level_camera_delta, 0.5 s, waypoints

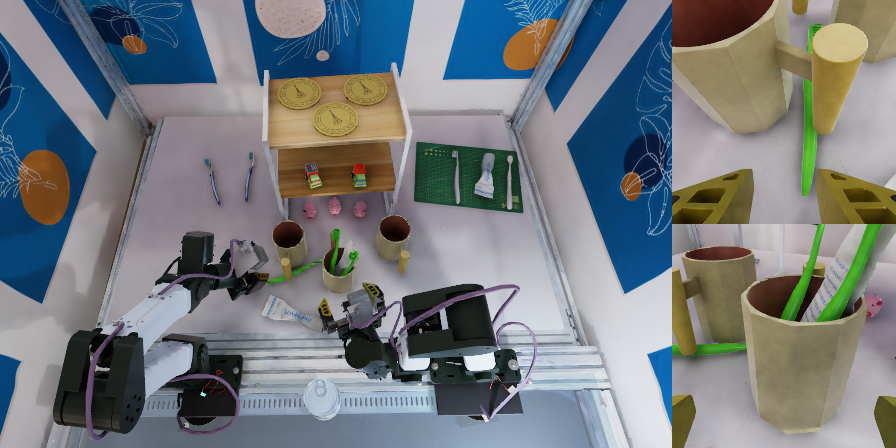R 14 890 315, -37 16 92, 93 0 38, 93. L -190 891 383, 66 64 40, 49 4 -87, 31. Camera 960, -1 87 50, 100 1 0

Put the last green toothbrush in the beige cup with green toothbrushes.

R500500500500500500501 L504515487492504502501
